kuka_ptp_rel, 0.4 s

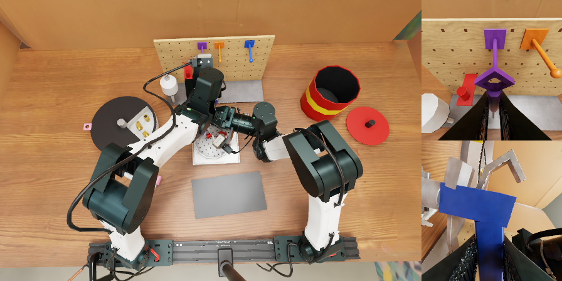R joints 21 124 49 68 -49 -108, 398 39 117, 34 94 -7, -20 15 97, 28. L joints -30 114 74 11 -28 -14, 515 45 165, 91 2 -42, 2 -100 0, 14. Camera 68 26 801, 34 0 -94, -3 -100 -1

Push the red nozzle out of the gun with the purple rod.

R: GRIP(0.0)
L: PTP_REL {A1 0.63, A2 1.73, A3 2.67, A4 -0.74, A5 0.55, A6 0.32}
L: GRIP(0.0)
